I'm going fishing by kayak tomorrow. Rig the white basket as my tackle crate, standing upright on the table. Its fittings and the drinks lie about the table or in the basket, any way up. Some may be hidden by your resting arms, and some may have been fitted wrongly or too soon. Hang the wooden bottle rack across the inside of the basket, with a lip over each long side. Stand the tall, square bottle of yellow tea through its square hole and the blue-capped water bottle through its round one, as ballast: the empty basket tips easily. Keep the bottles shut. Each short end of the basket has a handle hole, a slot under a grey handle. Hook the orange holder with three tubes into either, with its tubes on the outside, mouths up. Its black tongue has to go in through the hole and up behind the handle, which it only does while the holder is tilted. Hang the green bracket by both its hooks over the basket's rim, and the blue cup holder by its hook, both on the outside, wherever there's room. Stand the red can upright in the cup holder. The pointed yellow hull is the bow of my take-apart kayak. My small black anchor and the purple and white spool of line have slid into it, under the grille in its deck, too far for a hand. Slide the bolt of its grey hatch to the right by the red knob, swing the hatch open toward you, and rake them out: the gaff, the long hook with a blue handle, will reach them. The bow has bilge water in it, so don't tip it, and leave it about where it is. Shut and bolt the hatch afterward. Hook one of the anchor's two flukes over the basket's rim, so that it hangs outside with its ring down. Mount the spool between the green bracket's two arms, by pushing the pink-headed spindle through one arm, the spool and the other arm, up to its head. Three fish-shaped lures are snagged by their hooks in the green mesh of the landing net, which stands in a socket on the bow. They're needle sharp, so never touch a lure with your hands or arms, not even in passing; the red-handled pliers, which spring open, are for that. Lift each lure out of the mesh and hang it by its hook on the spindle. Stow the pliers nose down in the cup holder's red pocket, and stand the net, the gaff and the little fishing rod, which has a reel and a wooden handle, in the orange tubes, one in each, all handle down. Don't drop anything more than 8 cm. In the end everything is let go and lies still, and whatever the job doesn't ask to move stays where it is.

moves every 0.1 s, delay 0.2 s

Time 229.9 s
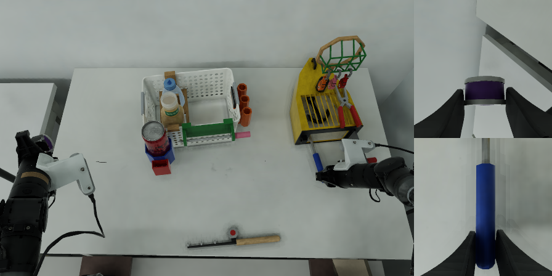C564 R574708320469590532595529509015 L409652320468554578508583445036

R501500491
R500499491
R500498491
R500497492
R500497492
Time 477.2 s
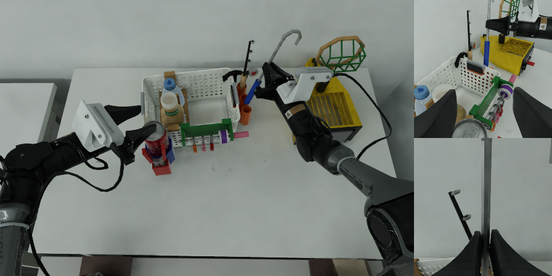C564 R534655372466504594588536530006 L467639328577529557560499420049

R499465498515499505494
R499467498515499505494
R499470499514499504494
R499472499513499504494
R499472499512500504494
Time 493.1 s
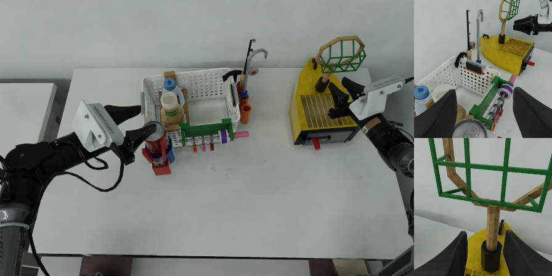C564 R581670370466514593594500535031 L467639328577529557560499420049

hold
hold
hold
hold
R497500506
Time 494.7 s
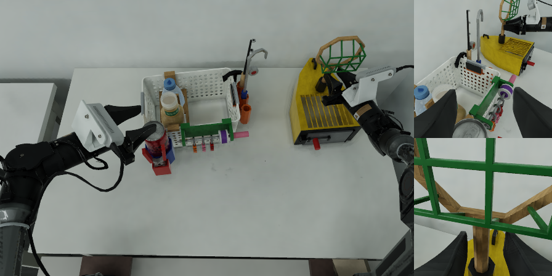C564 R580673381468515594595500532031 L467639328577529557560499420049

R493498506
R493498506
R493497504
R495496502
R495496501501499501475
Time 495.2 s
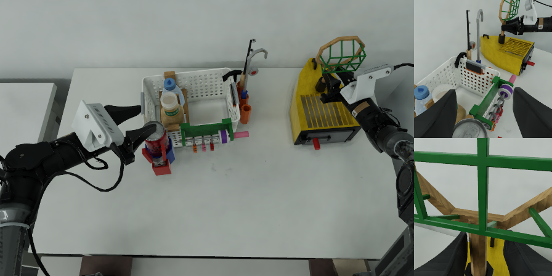C564 R580674383469515594595500531031 L467639328577529557560499420049

R495495501501499501475
R495495501501499501489
R498495501501500501493
R498496500501500500493
R498496500501500500493
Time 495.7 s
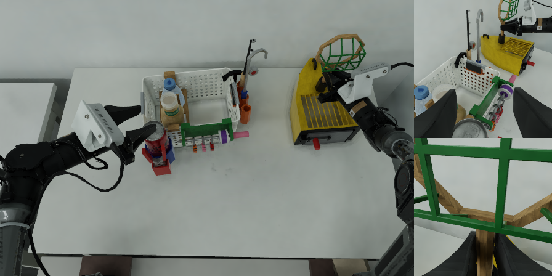C564 R579674383468515594595501532014 L467639328577529557560499420049

R498496500
R499496500
R499497500
R500497500
R500497500
R500497500
R500497500
R500498500
R499498500
R499498500
R499498500
R500498500
R500498500
R500498500
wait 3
R499495500
R499493501
R500491501
R500491501
R500490501
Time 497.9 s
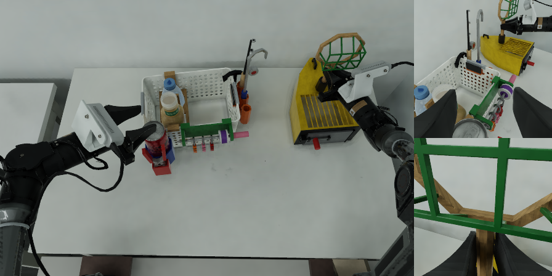C564 R579672383469515594595500532014 L467639328577529557560499420049

R499488501
R499487501
R499487501
R499488501
R499489501
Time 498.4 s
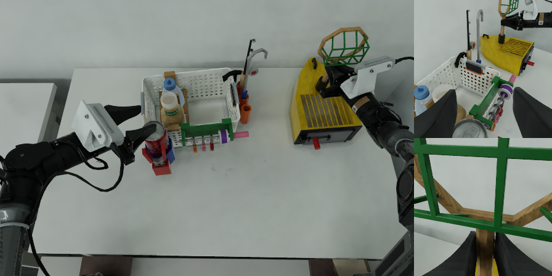C564 R579667383469514594595500532014 L467639328577529557560499420049

R499489502
R500494501496500501490
R501496499495500500490
R502494498494500500490
R497492496495499500490
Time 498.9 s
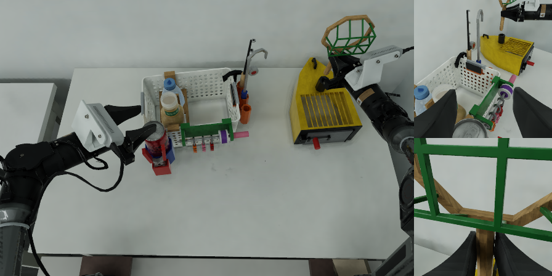C564 R578658384468511594595499533014 L467639328577529557560499420049

R494491494495498500490
R483498488495495500490
R473505484495491500490
R477511488495493500490
R473515486494491500490
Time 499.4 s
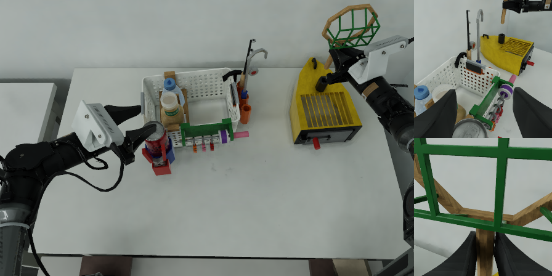C564 R573649381461510592592499539014 L467639328577529557560499420049

R470516484494490500490
R477517486494492500490
R475516485494492500490
R470516484494490500490
R476517487494493501490
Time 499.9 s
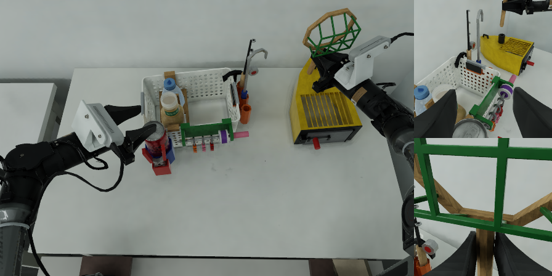C564 R561647375449510586586498551014 L467639328577529557560499420049

R474517486494492501490
R471517485494491500490
R478517489494493500490
R476517488493492500490
R472518485493491500490
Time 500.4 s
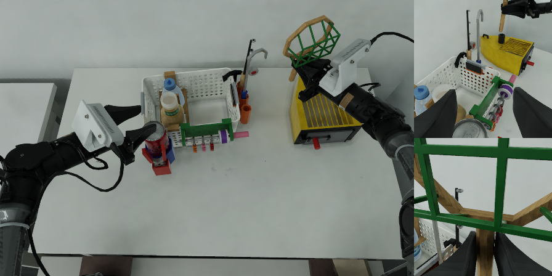C564 R547646368435509576576496565014 L467639328577529557560499420049

R478518489493493500490
R476518488493493500490
R471518487493492500490
R478518490493494500490
R479520492493494500490
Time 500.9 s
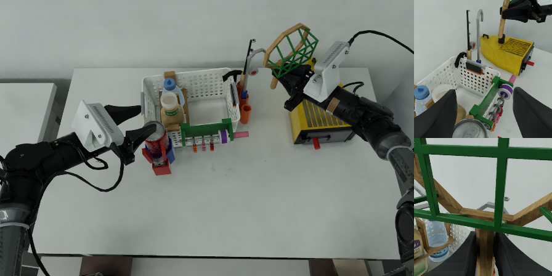C564 R535645361425510565565496576014 L467639328577529557560499420049

R478521493493494500490
R484526500493497500490
R489530506493499500490
R495535512493501499490
R500536516494503499490
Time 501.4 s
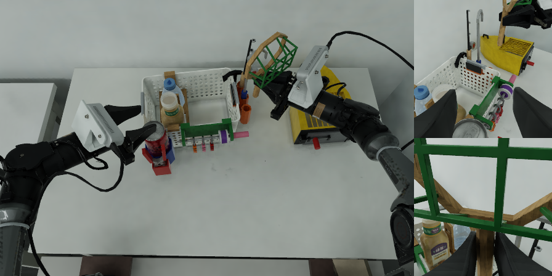C564 R525646356418510556556496583014 L467639328577529557560499420049

R501535517494504500490
R501532516494504500490
R502528514494504500490
R502526512495503500490
R502525511495503500490
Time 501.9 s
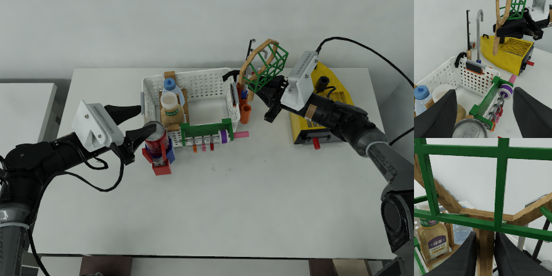C564 R523653359417511555555497583014 L467639328577529557560499420049

R501524510495503500490
R501523510495503500490
R501524510495503499490
R502523510495503499490
R502521509495503500490
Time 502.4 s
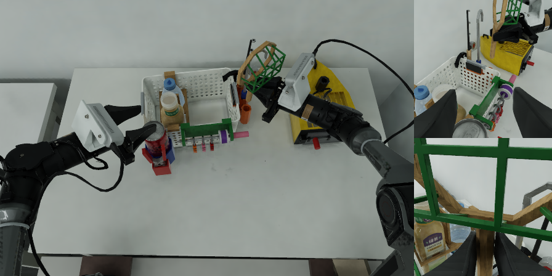C564 R522656361417510555555497583014 L467639328577529557560499420049

R503519507494503500490
R503517506494503500490
R503517506495503500490
R503517506495502499490
R503515505495502499490
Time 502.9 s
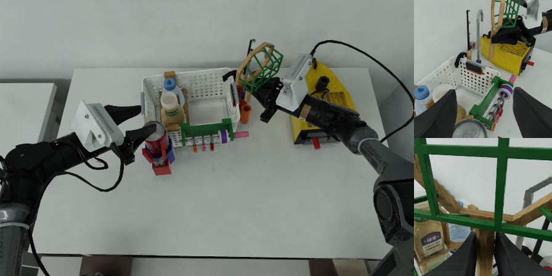C564 R522657361418510556556497583014 L467639328577529557560499420049

R502511503496502499490
R502506502498502499490
R501504501
R501503500
R500502499
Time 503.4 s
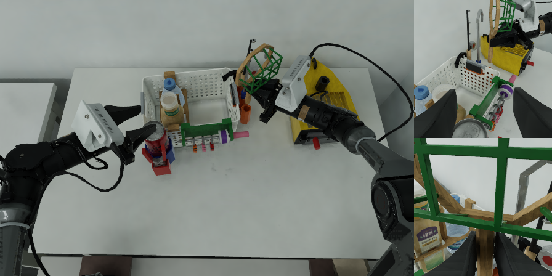C564 R523661363419513557557499582014 L467639328577529557560499420049

R500502499
hold
hold
hold
hold
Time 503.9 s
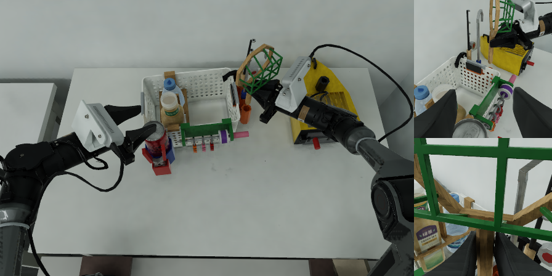C564 R523661363419513557558500582014 L467639328577529557560499420049

R500502500
R500505500
R500507500
R500508500
R499508500
R499507500
R498506499
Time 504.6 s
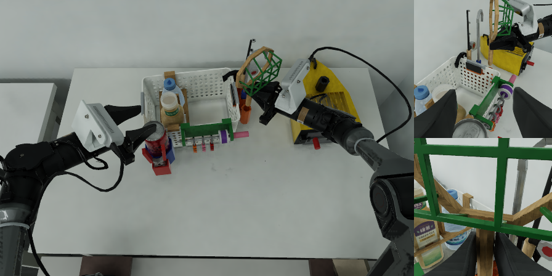C564 R523664363420514558558500581014 L467639328577529557560499420049

R498504498
R498502498
R498501497
R497500497501498502490
R497501497501498502490
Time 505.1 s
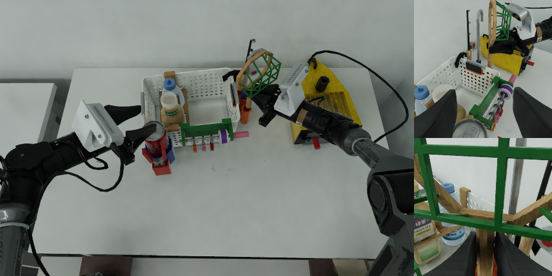C564 R524668364420515558559500581014 L467639328577529557560499420049

R497501497501498502490
R497501497501497501490
R497501497501497501490
R497501497
R498501497
